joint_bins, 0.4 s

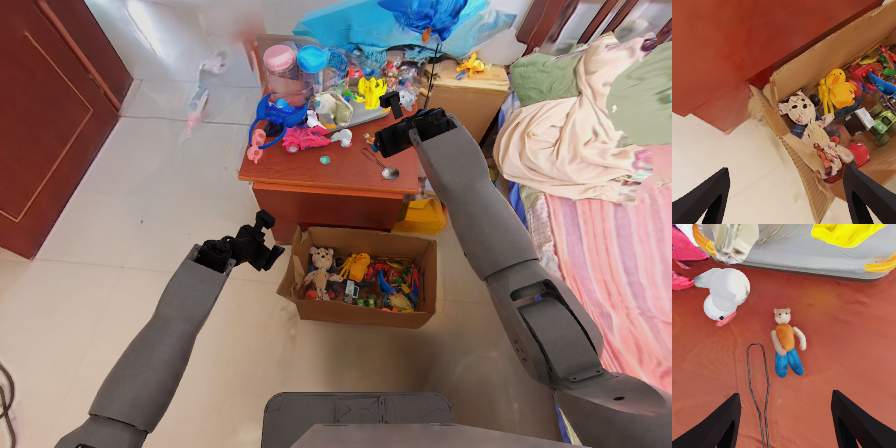R joints -29 -8 22 67 -1 -50 21, 772 -73 577, 56 32 -76, 50 -87 0, 56. L joints -3 29 -16 -86 4 28 31, 541 234 427, 51 -43 -74, -64 -77 0, 71. Torso joints -520. Base. Camera 161 60 1244, 47 0 -88, 0 -100 0

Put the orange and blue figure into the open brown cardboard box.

125 128 128 125 128 128 128 164 128 129 128 127 129 128 128 203 128 128 128 128
